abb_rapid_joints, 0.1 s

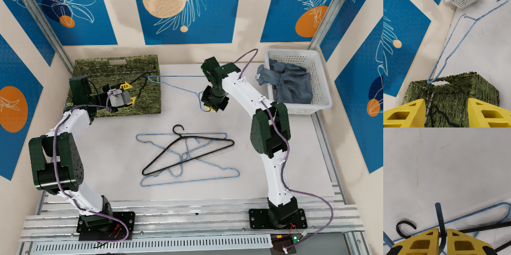R joints 27 128 117 -69 -4 56, 421 -87 113, 12 13 -98, -49 -85 -18, 5. L joints 8 96 61 0 58 74, 431 224 210, 55 -78 -30, -71 -25 -65, 34. Camera -167 -5 971, 50 0 -87, -2 -100 -1
T_ROB_R: MoveAbsJ [26.6,127.5,116.7,-69.3,-3.9,56.5], vmax, fine, tool0;
T_ROB_R: g_MoveTo 4.6;
T_ROB_L: MoveAbsJ [7.7,95.6,61.2,-0.3,57.7,73.9], vmax, fine, tool0;
T_ROB_L: g_MoveTo 33.9;

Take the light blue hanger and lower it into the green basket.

T_ROB_R: MoveAbsJ [28.7,121.3,115.8,-71.8,-6.1,57.5], vmax, fine, tool0;
T_ROB_R: g_MoveTo 0.0;
T_ROB_L: MoveAbsJ [2.8,94.1,54.6,10.7,52.8,78.8], vmax, fine, tool0;
T_ROB_L: g_MoveTo 34.8;
